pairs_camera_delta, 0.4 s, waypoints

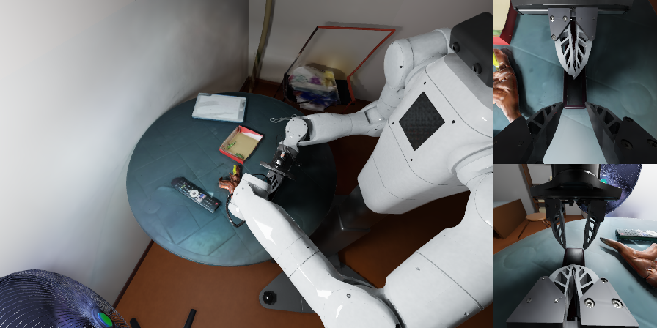R 85 105 805, -43 90 -1, -87 -41 28, 0. L 52 150 769, 18 26 95, 87 41 -28, 37. Camera 753, 0 -57 -82

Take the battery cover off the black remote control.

R: position x=+1 y=+5 z=+6 rotation rx=+0.0 ry=+0.0 rz=+0.1 | L: position x=+2 y=+2 z=+5 rotation rx=+0.1 ry=+0.2 rz=-0.1 grip=-1
